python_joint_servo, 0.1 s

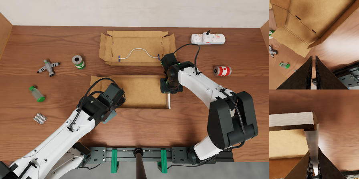R joints 19 106 68 -51 2 19, 314 -154 54, 3 -3 -100, -1 -100 3, 9. L joints -36 71 48 -58 -14 17, 206 160 118, 26 13 -96, -74 -60 -28, 10. Camera 65 30 790, 32 -1 -95, 0 -100 1
right.servo_j([0.332, 1.853, 1.192, -0.898, 0.035, 0.328])
right.gripper.move(0.009)
left.servo_j([-0.634, 1.242, 0.839, -1.016, -0.248, 0.301])
left.gripper.move(0.010)

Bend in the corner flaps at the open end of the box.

right.servo_j([0.304, 1.989, 1.301, -1.006, -0.026, 0.277])
right.gripper.move(0.000)
left.servo_j([-0.521, 1.273, 0.858, -1.050, -0.097, 0.343])
left.gripper.move(0.009)
